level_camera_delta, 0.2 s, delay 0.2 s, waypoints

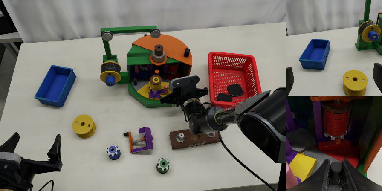R 112 651 428, -18 45 88, 98 0 20, 13. L -280 517 180, 3 27 96, 100 3 -4, 99. Camera 716, -2 86 51, 100 2 0

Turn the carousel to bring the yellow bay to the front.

R510496515503504501498 L500500500
